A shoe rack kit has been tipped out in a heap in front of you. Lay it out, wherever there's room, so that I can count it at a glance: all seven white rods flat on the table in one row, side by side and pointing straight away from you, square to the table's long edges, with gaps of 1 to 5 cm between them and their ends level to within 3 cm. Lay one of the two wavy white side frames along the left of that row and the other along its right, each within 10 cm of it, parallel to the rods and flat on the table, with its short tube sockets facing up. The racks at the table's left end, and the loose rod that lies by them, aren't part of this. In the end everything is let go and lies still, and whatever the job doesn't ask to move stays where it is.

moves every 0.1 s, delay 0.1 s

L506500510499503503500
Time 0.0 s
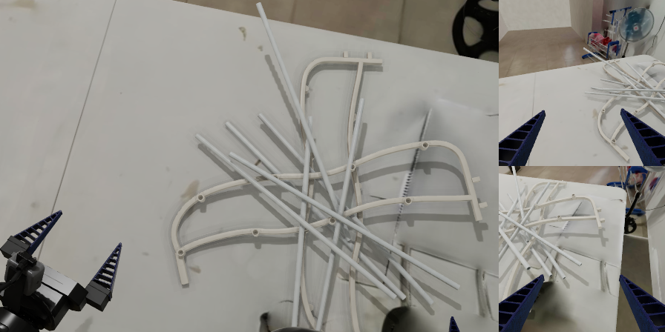C574 R598754262496556583600501504104e601672152 L444725295546527585588499453104e399663186

L512500520497505505500
L522496535496509508500
L527496543495511511500
L534494550495514513500
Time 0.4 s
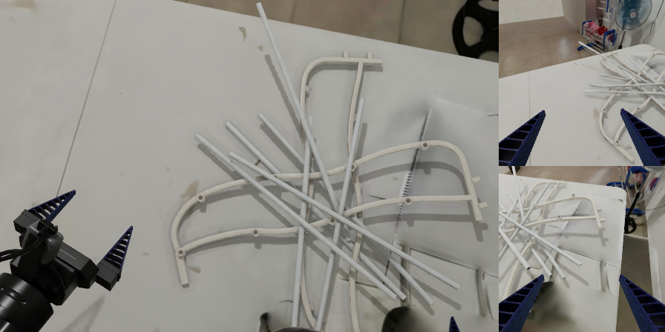C574 R598754262496556583600501504104e601672152 L452726307550539577582506444104e392662203

L538496552494516515500
L542501547494518517495
L542505541495518518495
L542510532496519519490
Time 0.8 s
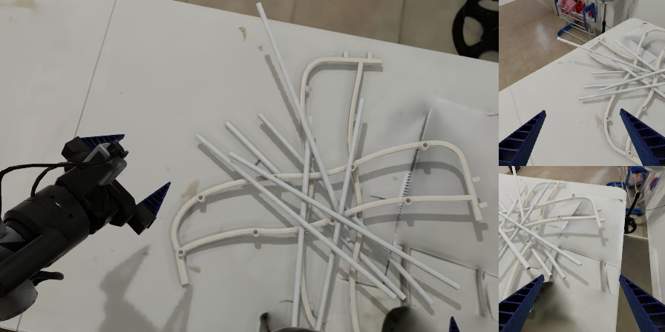C574 R598754262496556583600501504104e601672152 L468727324556556560565515425100e386657240

L544514528496520521492e527507575
L551517523496524525487e534526572
L561520516496527527491e544537574
L568522504496530526486e553538571
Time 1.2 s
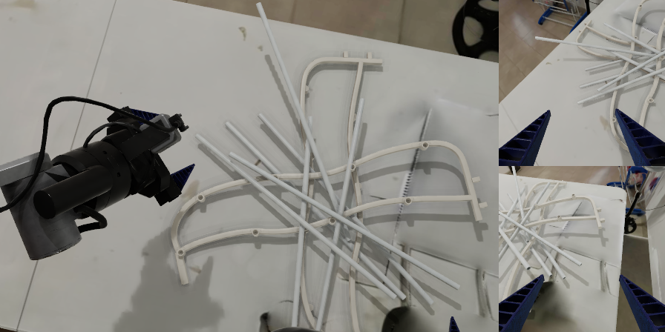C574 R598754262496556583600501504104e601672152 L481734331551573546543525413085e396661263

L565521496497528523490e558532561
L552521492499522519484
L543524489500519518488
L544525483500520517482
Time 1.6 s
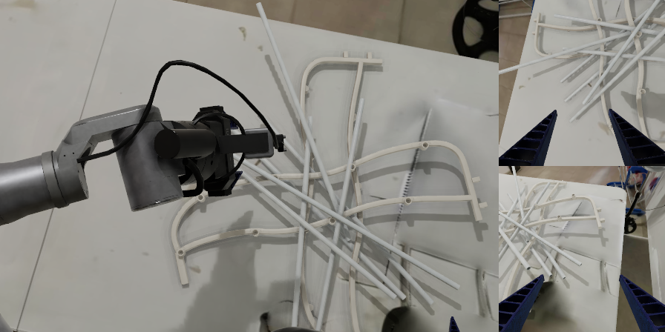C574 R598754262496556583600501504104e601672152 L504744327539588527501529404066e419673284

L544526480501520517487
L544528477501519517481
L544529474501519517487
L538525478501517515484
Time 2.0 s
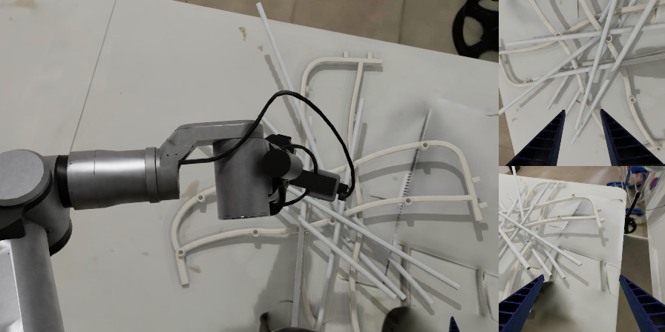C574 R598754262496556583600501504104e601672152 L522755317524595519467526409044e443678292

L532522482501515513490
L522516489501510509491e540509495
L516511491501507506495e528508494
L506506496500502503500
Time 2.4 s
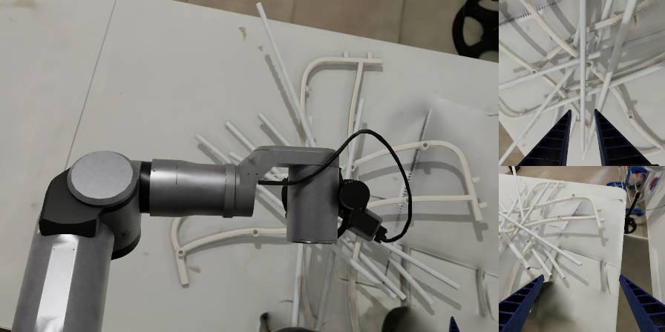C574 R598754262496556583600501504104e601672152 L533762311513598517449522417031e461681292

L502502498
hold
hold
hold
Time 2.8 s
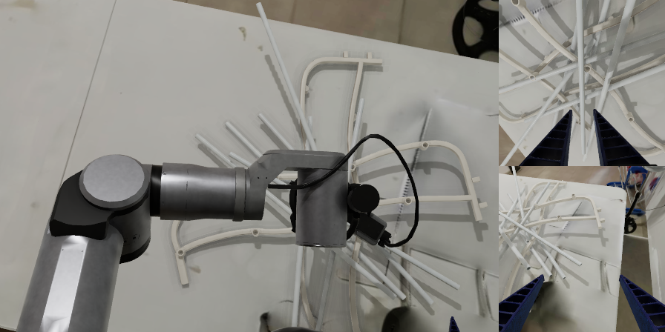C574 R598754262496556583600501504104e601672152 L533762311513598517449521417031e464682291

L501510502
L503519504
L502526504
L501526504
L500524503
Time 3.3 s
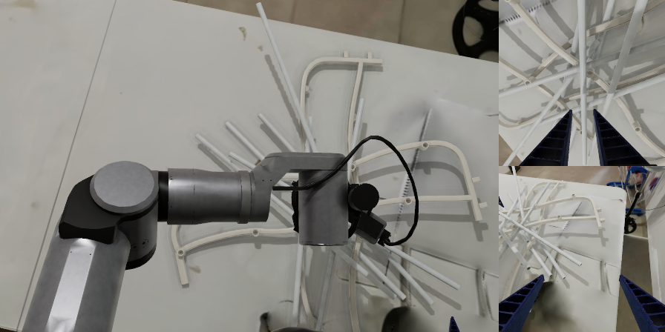C574 R598754262496556583600501504104e601672152 L535771313513598517449521417031e466685289

L501521503
L501517502
L500514502
L500510502
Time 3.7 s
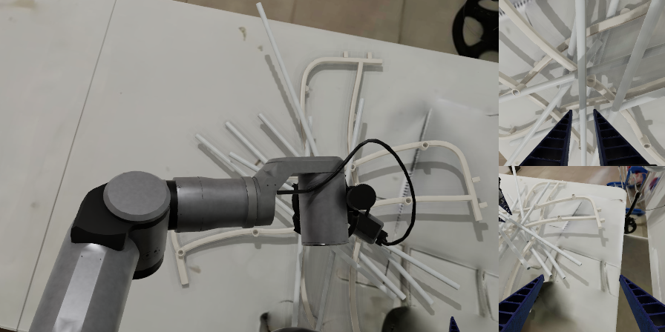C574 R598754262496556583600501504104e601672152 L535778314513598517449521417031e468688287

L500507501
L500504500500500501470
L500502499500501501470
L500501499500501500483
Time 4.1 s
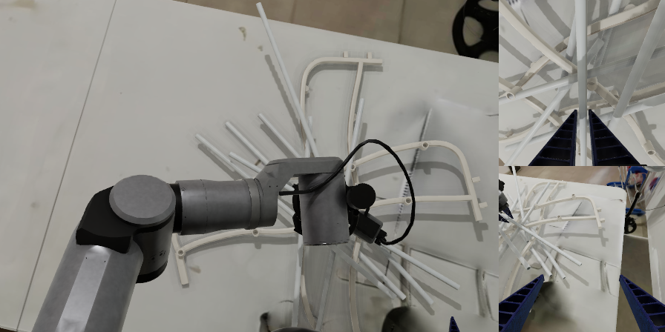C574 R598754262496556583600501504104e601672152 L535779314512598517449520417009e469688286

L500500500500500500492
L499500501500500500492
L499500501500500500492
L500487500
L500475501
L501463502
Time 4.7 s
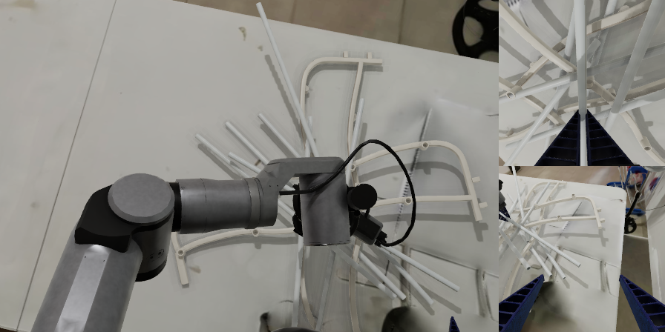C574 R598754262496556583600501504104e601672152 L535775314512598516448520417009e468686288

L501459501
L502457501
L502457501
L501466502
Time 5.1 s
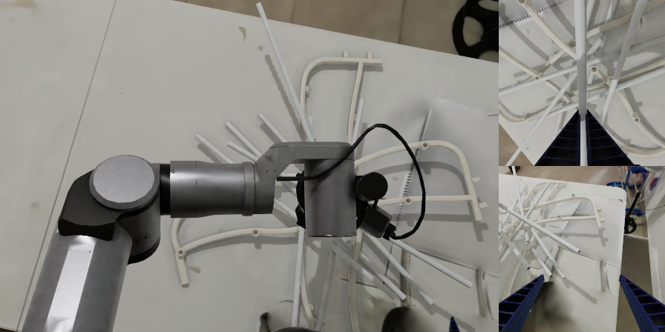C574 R598754262496556583600501504104e601672152 L535758314511598516448520417009e466680291

L501474502
L500487501
L501495501
hold
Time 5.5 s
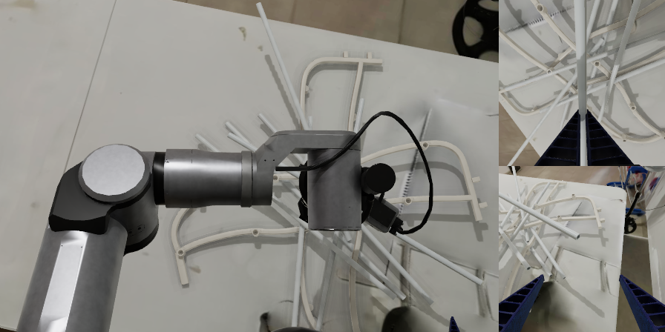C574 R598754262496556583600501504104e601672152 L535752314512598517448520417009e464676293

hold
L486502502500494500492
L473504504500489501492
L455509506499482501492
L446510506498477501492
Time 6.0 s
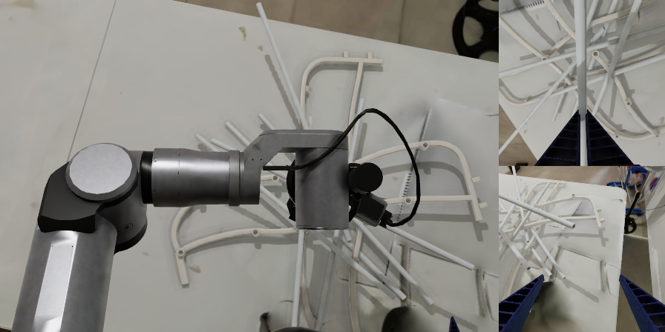C574 R598754262496556583600501504104e601672152 L526753315509598518462520410009e458677293

L438512507497474501492
L440511506497473501492
L439511506496472501492
L442511506496472500492
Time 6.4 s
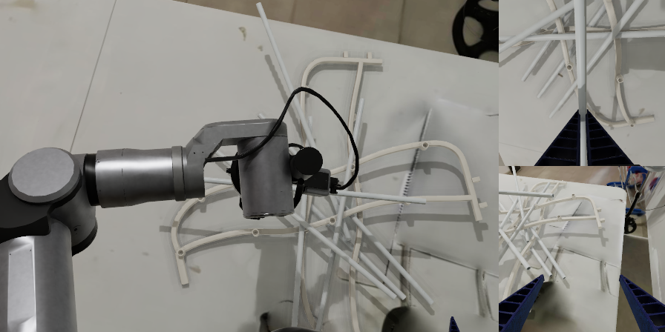C574 R598754262496556583600501504104e601672152 L501758319501599515500515401009e441679291

L442511507497472500492e462507486
L444511505496472499492e464507484
L443511505496472499492
L443510507497472499492
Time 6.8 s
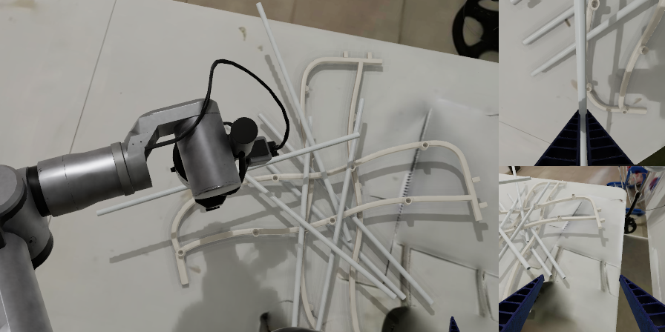C574 R598754262496556583600501504104e601672152 L477762321496600509539510408009e427680286

L443511507497472498492
L442511507497471498492
L440511507497471498492
L439511507498471498492
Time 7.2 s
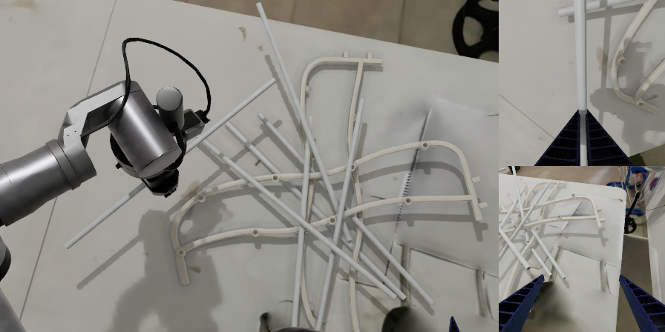C574 R598754262496556583600501504104e601672152 L455766324497600503572504431009e415679280

L439511507498472499492
L441511506498473499492
L446512507499476499492e489504487
L449513506500479499492e493507489
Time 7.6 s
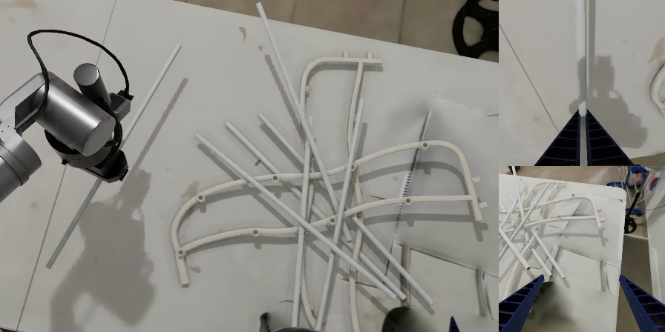C574 R598754262496556583600501504104e601672152 L431771327498600500593502463009e409679275

L464521503500485499492
L475529502499490499492
L488531500499495499492
L492528500
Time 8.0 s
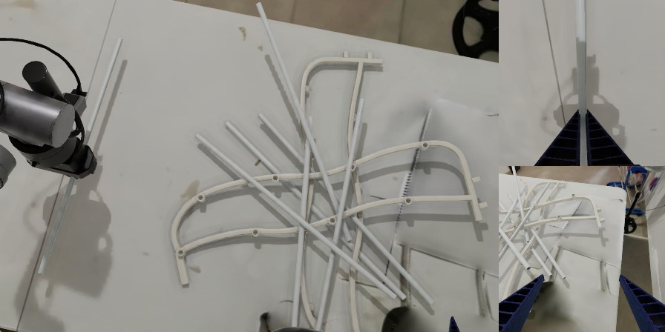C574 R598754262496556583600501504104e601672152 L420781329500600499597500478009e410683274

L497522500
L499518500
L499513501
L499509500
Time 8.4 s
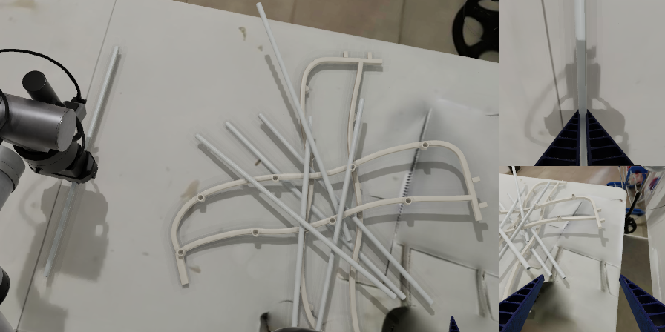C574 R598754262496556583600501504104e601672152 L420789328500600499598499478009e414687275

L499504500
hold
hold
hold
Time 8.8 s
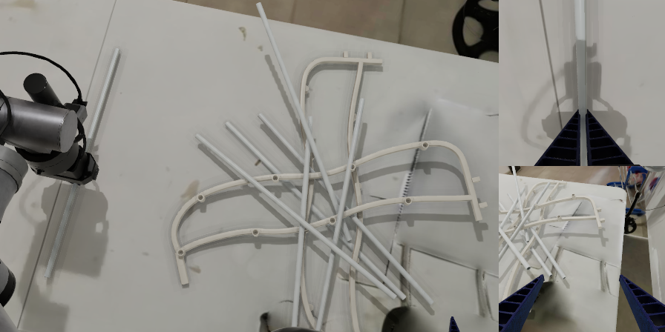C574 R598754262496556583600501504104e601672152 L420789329500600499598500478009e415688275

L500501500
L500502500
L500503500
L499502500
L499502501
L500502501
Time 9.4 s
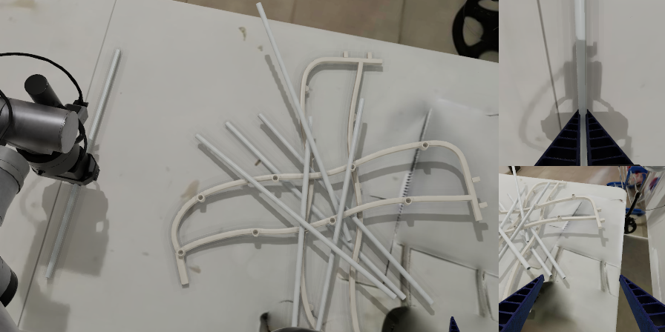C574 R598754262496556583600501504104e601672152 L420790329500600499598500478009e416688275

L500502500
L499502500
L500500500
hold
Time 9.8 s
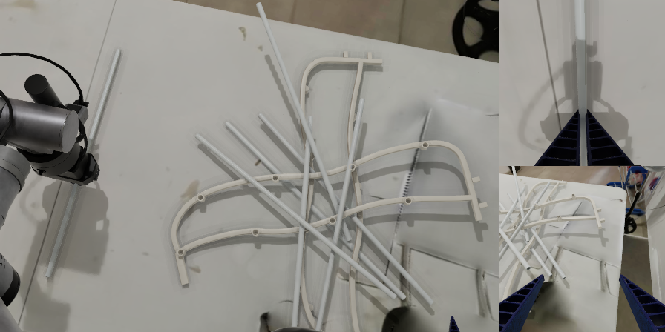C574 R598754262496556583600501504104e601672152 L420791329500600499598500478009e416688275

hold
L498500499
L498500499500500500517
L498499500500500500517
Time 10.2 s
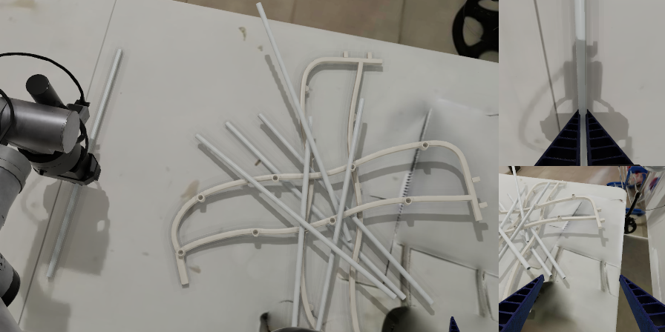C574 R598754262496556583600501504104e601672152 L421791329500600499597500478011e416688275

L498499500500500500514
L498499500
hold
hold
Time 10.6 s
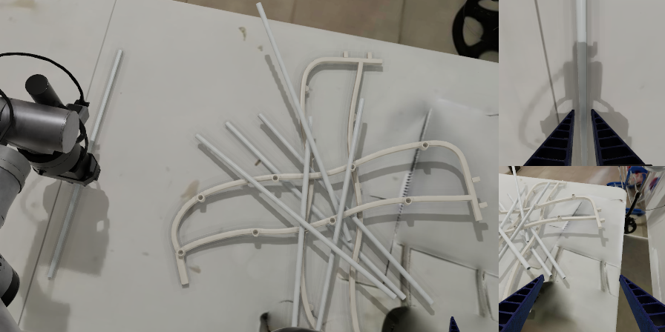C574 R598754262496556583600501504104e601672152 L420790329500600499597500478025e415687275

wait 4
L500488500
L500475500
L514464500501496500500
L529460497501492500500
L550472494501488500500
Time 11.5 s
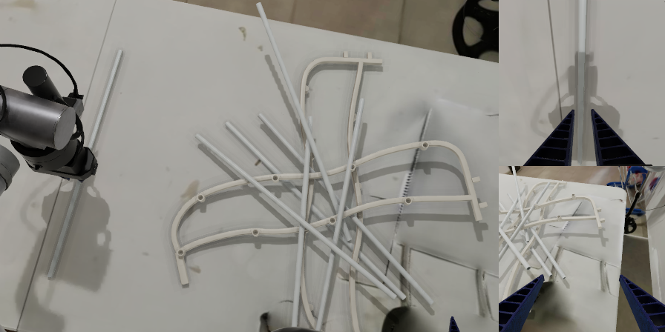C574 R598754262496556583600501504104e601672152 L425777328500600499599500485025e411684274

L561485492502484501500
L570492490502484500500
L569493491502484500500
L568493491502483500500
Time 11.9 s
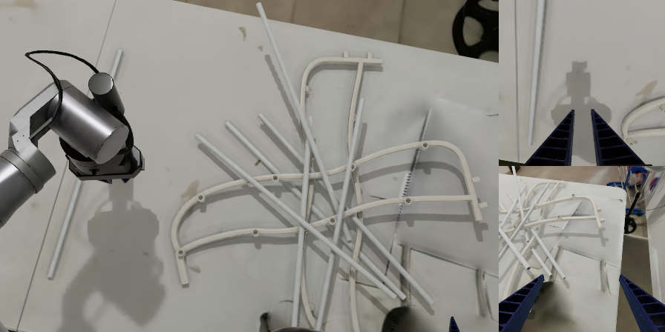C574 R598754262496556583600501504104e601672152 L450773324498600502599502512025e414685276

L568492491502482500500e532521510
L568492491502482500500e537520510
L570491491502482499500
L567491492502482500500
